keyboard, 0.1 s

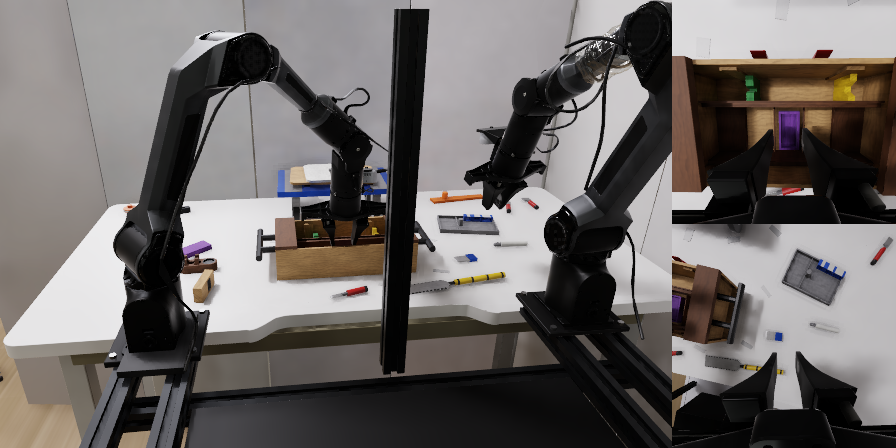R 298 343 886, -12 94 31, 93 0 37, 22. L 13 421 883, -4 97 26, 99 0 13, 35. Camera 475, 0 40 92, 100 0 0

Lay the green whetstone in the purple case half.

R> x1
